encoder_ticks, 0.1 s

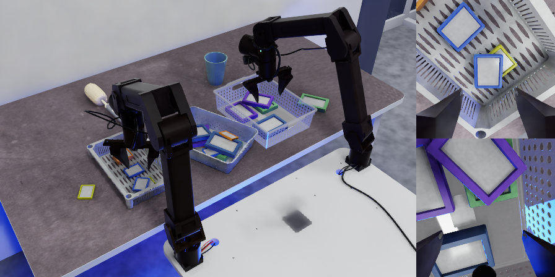R joints 14 110 89 -72 5 26, 340 -235 84, -6 -10 -99, -20 -97 11, 84. L joints -5 95 69 -65 0 36, 284 283 84, -1 0 -100, -65 -76 1, 56. Camera -592 658 955, 63 -44 -64, -57 -82 0
2212,3304,3063,1227,2104,2344,84,1990,3131,2836,1307,2044,2454,56

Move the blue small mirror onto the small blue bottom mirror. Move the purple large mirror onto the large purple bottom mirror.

2202,3343,3132,1189,2111,2117,84,1990,3131,2836,1307,2044,2455,55
